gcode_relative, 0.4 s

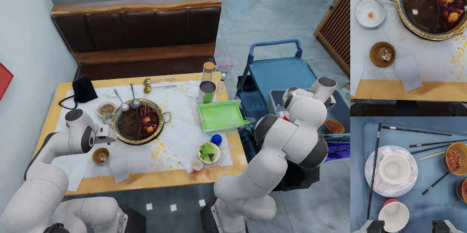R 412 -828 344, 1 -23 -97, -7 -97 23, 46. L 327 329 356, 0 -2 -100, 2 -100 2, 78. Camera -124 -48 1258, 54 -3 -84, -8 -100 -2

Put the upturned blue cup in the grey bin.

T1 G91 G1 X6.8 Y115.1 Z-20.3 A3.5 B-0.3 C-2.5 S46.2
